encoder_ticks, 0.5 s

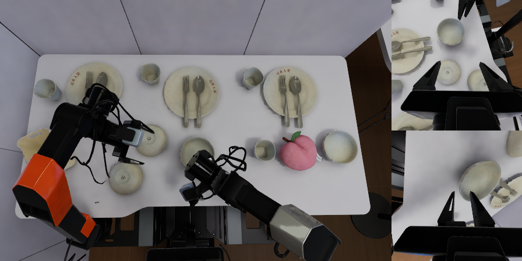R joints 56 105 -77 46 -4 -66, 202 -56 74, 24 16 -96, 82 49 29, 31. L joints -17 113 -99 74 -45 86, 264 129 140, -19 -68 -71, -97 25 1, 93. Camera 152 -2 850, 23 -2 -97, 1 -100 2
2680,3245,1168,2566,1998,1295,31,1859,3336,918,2891,1540,3030,93

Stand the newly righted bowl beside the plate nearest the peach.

2676,3255,1239,2481,1996,1290,30,1859,3336,918,2888,1540,3030,94
